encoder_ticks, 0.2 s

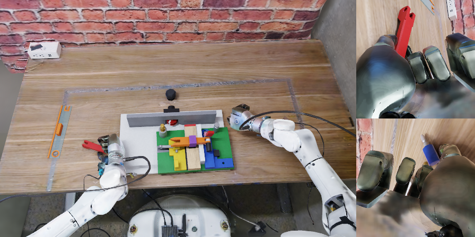R joints -40 -52 -27 -91 -112 32 -15, 608 -282 11, 46 -22 -86, -43 -90 0, 33, tips 41 -139 240, 42 -181 241, 32 -140 150, 53 -143 142, 67 -149 120. L joints 57 54 43 -118 112 7 -52, 484 313 11, 29 73 -61, 93 -36 1, 21, tips -5 151 236, -6 184 235, 4 149 142, 22 154 132, 41 162 118. Camera 0 22 1123, 48 -2 -88, -5 -100 0
1593,1458,1740,1008,771,2412,1875,33,41,-139,240,42,-181,241,32,-140,150,53,-143,142,67,-149,120,2694,2662,2537,708,3322,2132,1456,21,-5,151,236,-6,184,235,4,149,142,22,154,132,41,162,118

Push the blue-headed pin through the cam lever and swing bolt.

1596,1462,1736,1013,768,2409,1872,35,41,-140,240,43,-181,240,32,-140,150,53,-143,142,67,-149,120,2694,2662,2537,708,3322,2132,1456,0,-5,151,236,-6,184,235,4,149,142,22,153,132,41,162,118
